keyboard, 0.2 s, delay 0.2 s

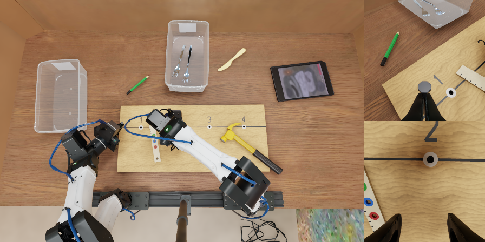R -50 840 105, -6 100 3, 100 6 2, 46. L -255 803 147, 51 49 71, 78 9 -63, 3. Camera 919, -2 98 20, 100 2 0

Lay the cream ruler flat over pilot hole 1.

R> a14 f1 s6 q2 x1 L> d1 r1 w1 x3
